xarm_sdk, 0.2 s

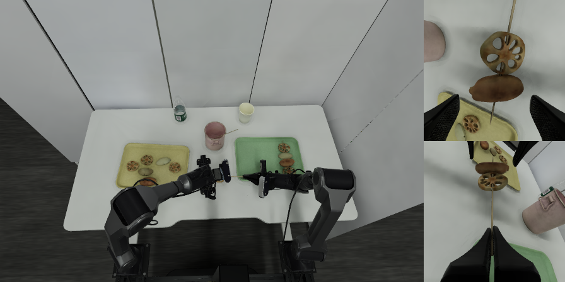R 296 -136 66, 31 86 -40, 81 -2 59, 1. L 292 31 86, 38 -1 -92, -92 -12 -38, 86. Camera -96 30 1034, 50 -2 -86, -2 -100 2
right.set_servo_cartesian([296.1, -136.0, 65.5, 124.1, -44.3, 134.7])
right.set_gripper_position(8)
left.set_servo_cartesian([292.2, 31.2, 86.3, -157.8, -3.3, -84.2])
left.set_gripper_position(734)

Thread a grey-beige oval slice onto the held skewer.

right.set_servo_cartesian([293.4, -135.1, 66.7, 123.7, -44.5, 135.2])
right.set_gripper_position(0)
left.set_servo_cartesian([286.6, 73.3, 102.3, -167.1, -1.3, -81.5])
left.set_gripper_position(747)
